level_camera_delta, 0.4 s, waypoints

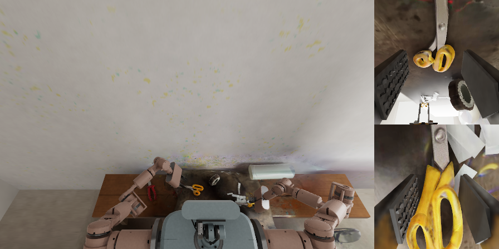R 420 1381 440, -25 97 5, 22 1 98, 38. L -57 1317 581, 49 87 -8, 15 0 99, 51. Camera 1408, -2 75 66, 100 3 0

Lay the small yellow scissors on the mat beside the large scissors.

R497479501500501500494 L500500500500500500501
